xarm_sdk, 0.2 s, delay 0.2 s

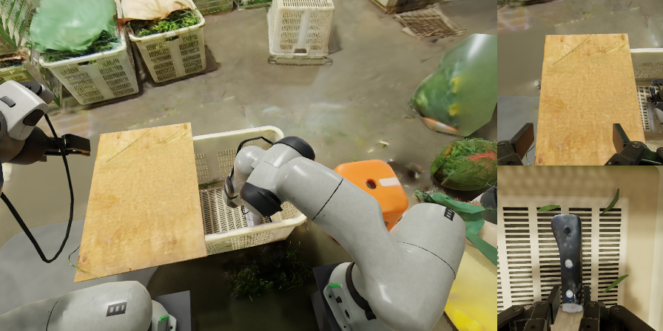R 505 -98 32, 1 -13 -99, 4 -99 13, 29. L 344 366 742, 45 0 -89, 1 -100 0, 88. Camera -48 19 1205, 54 -9 -84, -17 -99 0
right.set_servo_cartesian([504.9, -98.2, 32.0, 172.5, -0.1, 2.5])
right.set_gripper_position(280)
left.set_servo_cartesian([344.5, 365.9, 741.8, 179.8, -26.6, 0.4])
left.set_gripper_position(850)

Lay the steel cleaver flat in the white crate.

right.set_servo_cartesian([502.2, -104.2, 33.8, 173.0, 0.3, 1.3])
right.set_gripper_position(0)
left.set_servo_cartesian([344.5, 365.9, 741.9, 179.8, -26.6, 0.4])
